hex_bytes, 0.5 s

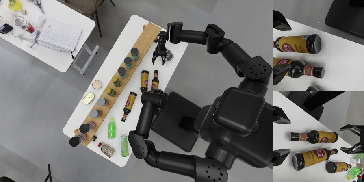R 173 1024 365, -7 71 -70, -99 0 11, 60. L 137 1018 136, 2 96 29, -100 -1 9, 78. Camera 1124, 0 99 14, 100 0 0

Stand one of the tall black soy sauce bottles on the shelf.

8008008008008008007327C278483E82C85583344F
